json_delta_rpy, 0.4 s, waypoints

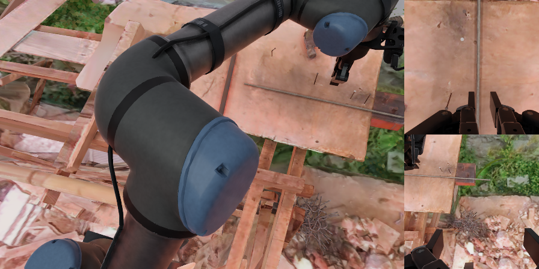R 370 -385 415, 44 1 -90, 2 -100 0, 88. L 624 -154 117, 0 0 -100, -100 7 0, 20. Camera 99 -14 776, 39 23 -89, 27 -95 -13

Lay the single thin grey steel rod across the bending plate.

{"done": true}
